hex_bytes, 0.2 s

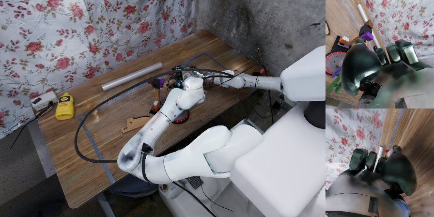R 149 932 961, -33 62 72, 94 25 22, 45, tips 39 -130 245, 40 -189 246, 37 -138 147, 59 -137 142, 72 -143 123. L 32 736 705, -79 51 34, 39 -2 92, 38, tips -35 147 232, -33 196 230, -9 153 138, 12 156 132, 27 165 118. Camera 1002, 0 81 59, 100 0 0

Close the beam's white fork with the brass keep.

7F17F97D380B71B983FFF800800800800800800800800800800800800800800800800800800800800800911800800800800800800800800800800800800800800800
